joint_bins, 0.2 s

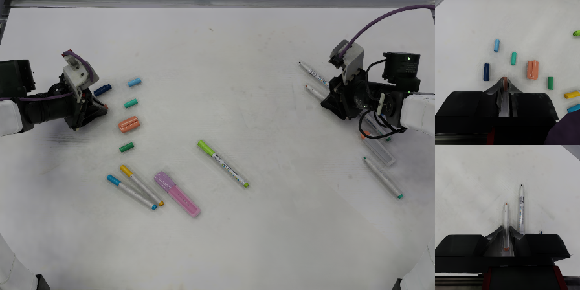R joints -4 118 65 4 -38 -37, 467 -244 19, 55 58 -60, 72 -69 -1, 11. L joints 11 118 62 0 51 47, 442 273 20, 50 -69 -52, -81 -59 1, 11. Camera 4 1 802, 41 1 -91, 1 -100 -1

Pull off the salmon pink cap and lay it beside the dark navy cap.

128 128 128 128 128 128 0 128 128 128 128 128 128 0
